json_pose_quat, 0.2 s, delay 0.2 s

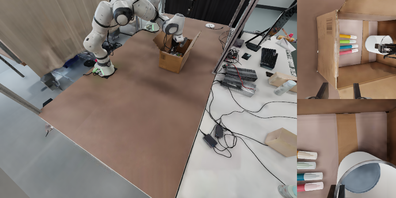R 540 -99 124, 1 0 -100, 0 -100 0, 7. L 525 222 385, 1 -53 -85, 2 -85 53, 34. Camera 846 -1152 849, -29 50 -82, 87 49 -1
{"right": {"position": [0.540, -0.099, 0.124], "rotation": [0.000, -1.000, 0.001, -0.003], "gripper": 0.007}, "left": {"position": [0.525, 0.222, 0.385], "rotation": [0.275, 0.961, 0.010, 0.003], "gripper": 0.034}}

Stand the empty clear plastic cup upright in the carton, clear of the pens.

{"right": {"position": [0.536, -0.093, 0.100], "rotation": [-0.001, -1.000, 0.000, -0.002], "gripper": 0.000}, "left": {"gripper": 0.035}}
